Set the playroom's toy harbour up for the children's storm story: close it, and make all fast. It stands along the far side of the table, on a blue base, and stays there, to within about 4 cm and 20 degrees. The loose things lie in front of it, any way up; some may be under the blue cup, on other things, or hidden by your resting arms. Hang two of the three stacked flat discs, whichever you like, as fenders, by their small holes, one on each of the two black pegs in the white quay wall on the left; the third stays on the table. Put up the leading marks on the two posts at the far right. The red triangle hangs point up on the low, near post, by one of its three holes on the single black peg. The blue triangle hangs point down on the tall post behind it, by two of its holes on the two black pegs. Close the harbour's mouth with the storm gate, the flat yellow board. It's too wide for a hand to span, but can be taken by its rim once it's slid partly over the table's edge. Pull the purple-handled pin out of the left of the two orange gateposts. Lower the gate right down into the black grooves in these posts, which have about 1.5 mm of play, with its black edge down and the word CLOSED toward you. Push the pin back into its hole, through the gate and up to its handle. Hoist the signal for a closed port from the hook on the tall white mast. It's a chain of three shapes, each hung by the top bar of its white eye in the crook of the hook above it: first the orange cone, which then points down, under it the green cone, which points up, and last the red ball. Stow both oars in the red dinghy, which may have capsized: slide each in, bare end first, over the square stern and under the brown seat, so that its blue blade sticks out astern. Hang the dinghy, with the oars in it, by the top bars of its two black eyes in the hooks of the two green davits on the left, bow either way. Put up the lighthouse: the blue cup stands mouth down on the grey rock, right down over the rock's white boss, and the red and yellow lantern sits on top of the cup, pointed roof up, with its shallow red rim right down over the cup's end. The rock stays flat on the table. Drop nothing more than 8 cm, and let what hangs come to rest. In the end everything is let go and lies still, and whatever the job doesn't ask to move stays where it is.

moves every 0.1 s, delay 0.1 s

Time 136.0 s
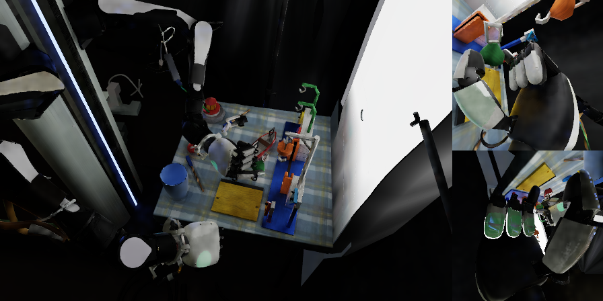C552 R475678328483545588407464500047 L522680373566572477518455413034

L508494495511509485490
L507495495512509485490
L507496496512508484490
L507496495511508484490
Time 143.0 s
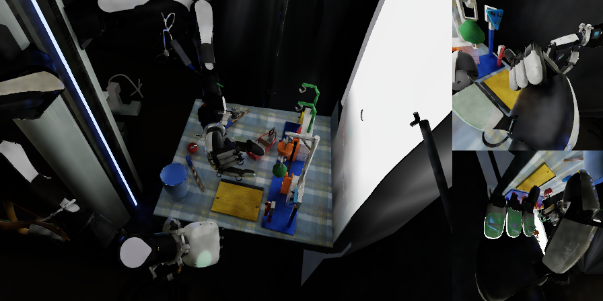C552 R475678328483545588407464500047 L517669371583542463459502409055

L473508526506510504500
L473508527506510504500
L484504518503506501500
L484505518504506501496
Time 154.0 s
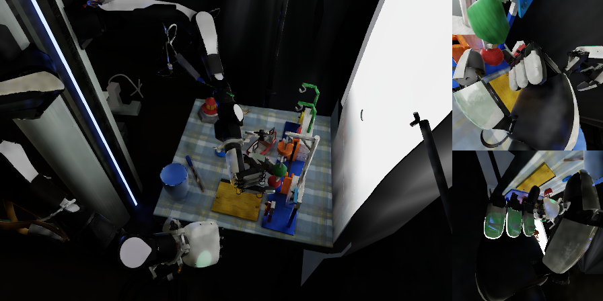C552 R475678328483545588407464500047 L532683364574564478467505406035

L499507501
L499505500
L500503500
hold
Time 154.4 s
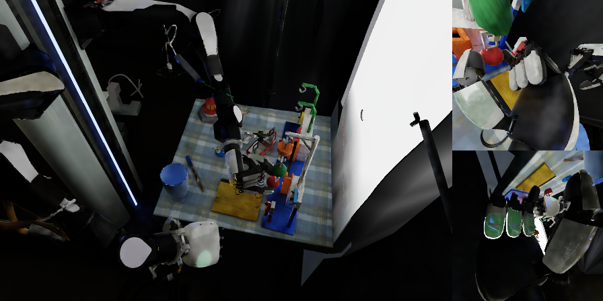C552 R475678328483545588407464500047 L532685365574564479468506406035

hold
hold
L500500499500501500527
L500500499500501500527
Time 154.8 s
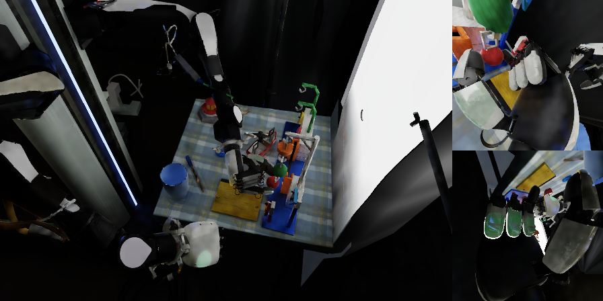C552 R475678328483545588407464500047 L532685365573564478467506406035

L500500500500500499519
L500500500500500500512
L499501500500500501508
L500500499500500500506
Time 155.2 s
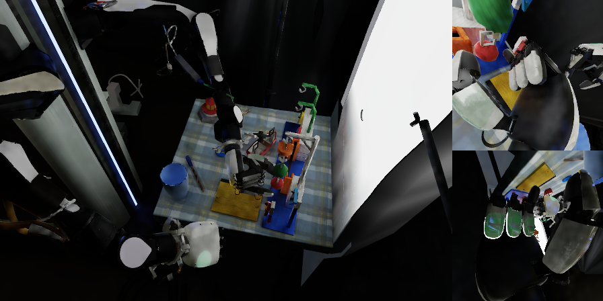C552 R475678328483545588407464500047 L532685365573564478467505406049

L500500500500500500505
L499500500500500500505
L500500500500500500505
L500500500500500500505
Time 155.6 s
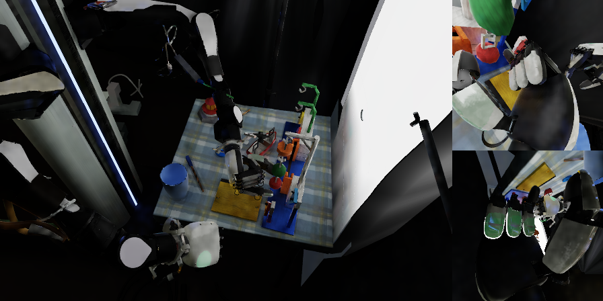C552 R475678328483545588407464500047 L532685365574564478467505406050

L501500500500500500505
L500500500500500500505
hold
hold
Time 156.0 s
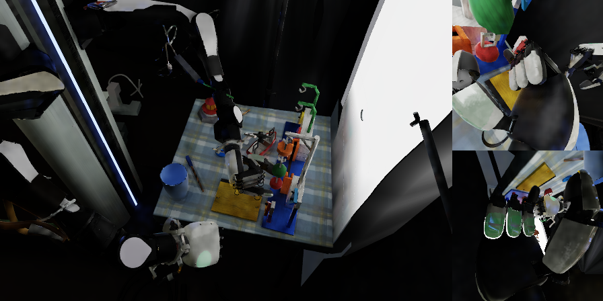C552 R475678328483545588407464500047 L532685365573564478467505406051

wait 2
L491492503
L482484506
L474485509499504502500
L474490512498507504500
L473497518500510505494
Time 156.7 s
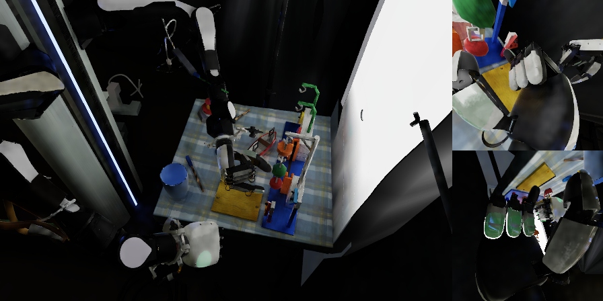C552 R475678328483545588407464500047 L523680366571565473462503407051

L471503522502512506494
L475503520503511504500
L475502519504510504493
L471503519505511505493
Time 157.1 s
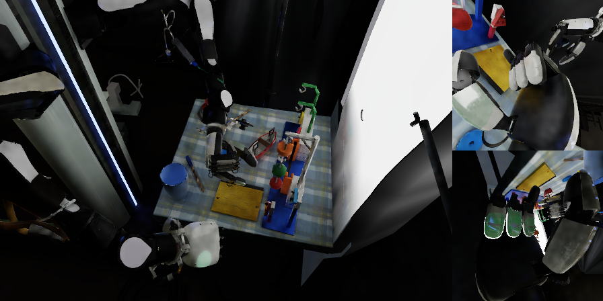C552 R475678328483545588407464500047 L513682372561572467450502413049

L472503518504510504495
L472503519504510504492
L470505520506510506494
L473503517505510505500
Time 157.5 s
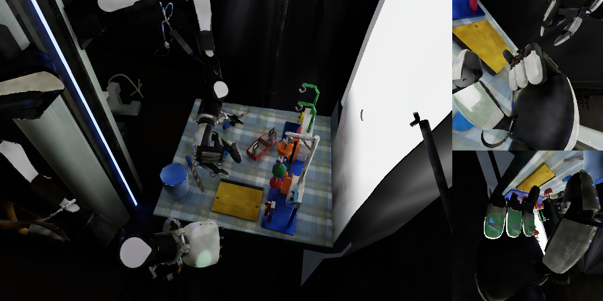C552 R475678328483545588407464500047 L501684378550579464439503421041

L473502517505510505493
L470504518507511506493
L474503516506510504495
L474502515505510504495
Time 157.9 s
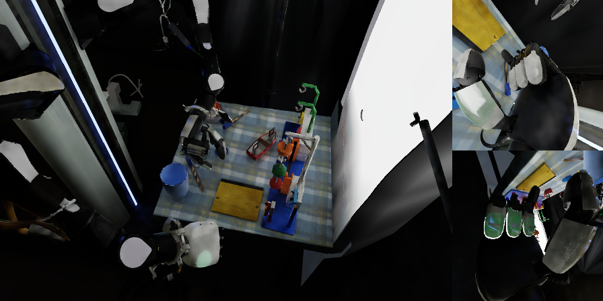C552 R475678328483545588407464500047 L488686385537586465426504433033

L470503517506511506500
L474502515506510505500
L474503514506510505500
L475504514506510506500
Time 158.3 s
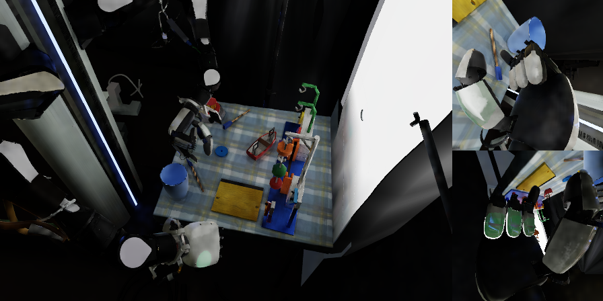C552 R475678328483545588407464500047 L479688390526591468419503442030

L477503513506509505500
L482504510505508504500
L485505507505507504500
L488506506505507504500
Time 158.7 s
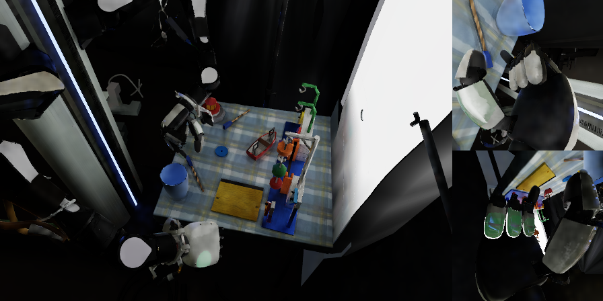C552 R475678328483545588407464500047 L470690395515596474412501452030

L493503502502504502500
L497505500
L499507500
L499509500501501500500
